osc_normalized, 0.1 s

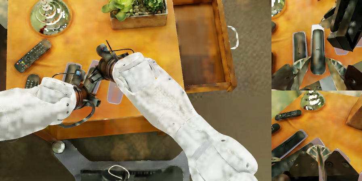R 542 101 41, 42 41 -81, 58 -81 -11, 2. L 442 156 49, 32 -11 -94, -34 -94 -1, 42. Camera 142 -6 1099, 29 -1 -96, -2 -100 0

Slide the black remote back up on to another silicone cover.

[-0.041, -0.102, 0.119, 0.009, -0.004, 0.005, 0.97, 0.027, -0.010, -0.037, -0.030, -0.084, -0.005, 1.00]
